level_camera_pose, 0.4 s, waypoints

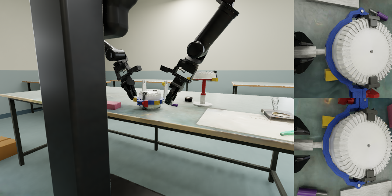R 125 164 804, -38 90 22, 49 -1 87, 39. L -87 162 925, 38 90 -21, -50 0 -87, 21. Camera 212, 0 18 98, 100 0 0
R531541451462590522549499587039 L478541481538590479450500413021

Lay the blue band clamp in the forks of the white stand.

R531542451462590522549500587000 L478541481538590479450500413000
